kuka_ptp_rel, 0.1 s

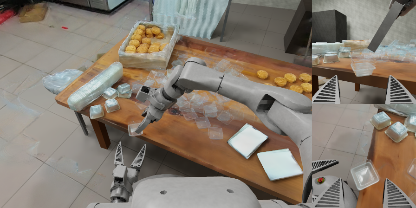R joints -2 -25 -76 -92 49 -63 25, 535 109 89, 14 48 -87, 96 -27 0, 85. L joints 105 -1 4 -89 3 -33 -4, 459 150 18, 99 -14 -4, -14 -99 1, 101. Camera -58 38 848, 68 0 -73, -2 -100 -2

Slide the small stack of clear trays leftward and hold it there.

R: PTP_REL {A1 0.20, A2 0.10, A3 -0.11, A4 0.24, A5 -0.03, A6 0.12, A7 0.25}
R: GRIP(85.2)
L: PTP_REL {A1 -0.07, A2 -0.01, A3 0.00, A4 0.04, A5 -0.03, A6 0.06, A7 0.00}
L: GRIP(101.3)
